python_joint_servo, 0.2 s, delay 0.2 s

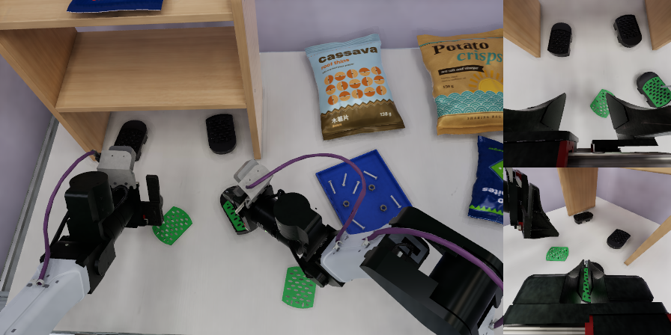R joints 52 117 48 63 -1 1, 321 104 96, 61 79 -12, 79 -61 -1, 7. L joints -3 67 26 5 0 0, 316 290 84, 81 -3 -59, -5 -100 -1, 83. Camera -14 -12 852, 46 9 -88, 4 -100 -8
right.servo_j([0.901, 2.046, 0.829, 1.096, -0.016, 0.015])
right.gripper.move(0.007)
left.servo_j([-0.056, 1.172, 0.445, 0.093, -0.007, 0.005])
left.gripper.move(0.083)

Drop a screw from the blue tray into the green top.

right.servo_j([0.909, 2.101, 0.875, 1.063, 0.002, 0.006])
right.gripper.move(0.000)
